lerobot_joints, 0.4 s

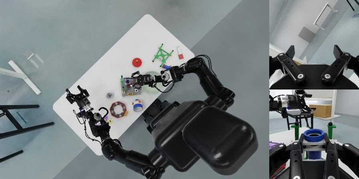R joints 50 -17 -9 72 63 42 10, 425 20 200, 59 80 1, 80 -59 1, 41. L joints -46 23 -35 -40 -11 -14 -20, 645 321 264, 99 -11 0, -6 -56 -83, 88. Camera 274 85 1173, 8 -6 -99, -69 -73 -1
{"right_j1.pos": 50.2, "right_j2.pos": -17.0, "right_j3.pos": -9.3, "right_j4.pos": 72.2, "right_j5.pos": 62.8, "right_j6.pos": 42.2, "right_j7.pos": 10.0, "right_grip.pos": 47, "left_j1.pos": -46.1, "left_j2.pos": 23.1, "left_j3.pos": -35.4, "left_j4.pos": -40.0, "left_j5.pos": -11.4, "left_j6.pos": -14.0, "left_j7.pos": -19.5, "left_grip.pos": 100}

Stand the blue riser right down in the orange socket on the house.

{"right_j1.pos": 47.4, "right_j2.pos": -16.1, "right_j3.pos": -6.1, "right_j4.pos": 70.0, "right_j5.pos": 61.1, "right_j6.pos": 41.3, "right_j7.pos": 7.8, "right_grip.pos": 0, "left_j1.pos": -46.1, "left_j2.pos": 23.1, "left_j3.pos": -35.4, "left_j4.pos": -40.0, "left_j5.pos": -11.4, "left_j6.pos": -14.0, "left_j7.pos": -19.5, "left_grip.pos": 100}
